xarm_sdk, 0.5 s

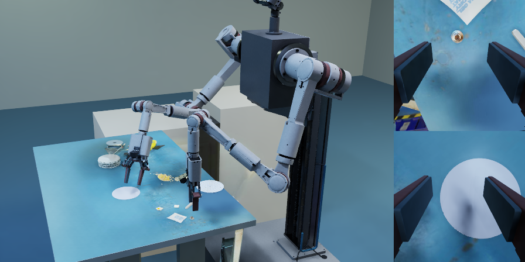R 615 20 57, 34 41 -85, 77 -64 0, 50. L 448 279 59, 0 0 -100, -13 -99 0, 54. Camera 945 1676 883, -32 -88 -34, -94 34 0
right.set_servo_cartesian([614.5, 20.3, 56.9, -179.8, -32.1, 49.9])
right.set_gripper_position(542)
left.set_servo_cartesian([448.0, 279.3, 58.6, -179.9, -0.1, -7.7])
left.set_gripper_position(591)

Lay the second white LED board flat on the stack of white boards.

right.set_servo_cartesian([653.4, 16.0, 40.5, -180.4, -34.8, 52.7])
right.set_gripper_position(544)
left.set_servo_cartesian([447.9, 279.3, 58.5, -179.8, 0.0, -7.6])
left.set_gripper_position(605)
